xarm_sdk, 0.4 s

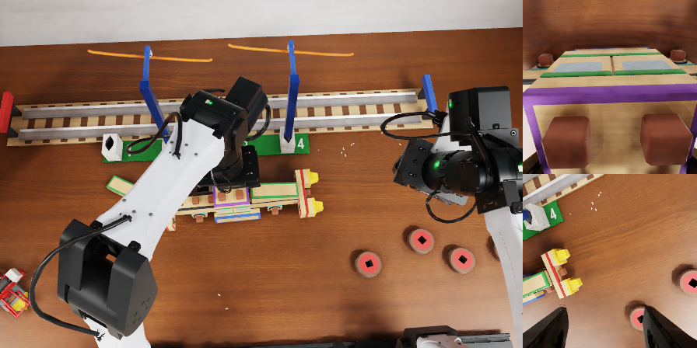R 281 -227 257, 39 11 -92, -34 -91 -25, 48. L 316 70 144, 0 -1 -100, 6 -100 1, 63. Camera 29 22 899, 37 -1 -93, -4 -100 0
right.set_servo_cartesian([280.8, -226.9, 257.4, -164.9, -18.5, -25.3])
right.set_gripper_position(437)
left.set_servo_cartesian([316.2, 69.8, 144.4, 179.3, 0.1, 3.4])
left.set_gripper_position(576)

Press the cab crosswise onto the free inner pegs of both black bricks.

right.set_servo_cartesian([280.8, -226.9, 257.6, -164.8, -18.5, -25.3])
right.set_gripper_position(440)
left.set_servo_cartesian([314.5, 71.4, 131.2, 179.4, -0.2, 3.4])
left.set_gripper_position(205)
